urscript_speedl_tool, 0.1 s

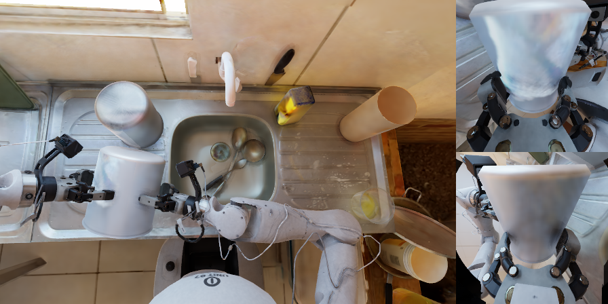R -163 715 32, -94 19 28, 26 93 25, 104. L -276 673 47, 66 74 9, 72 -60 -36, 103. Camera 866, 8 97 21, 100 -8 0

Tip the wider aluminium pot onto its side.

speedl(in_tool([-0.007, 0.101, 0.019, 0.03, -0.15, 0.69]), a=5) # right
rq_move(47) # right
speedl(in_tool([0.014, -0.062, 0.076, 0.04, -0.53, -0.50]), a=5) # left
rq_move(47) # left
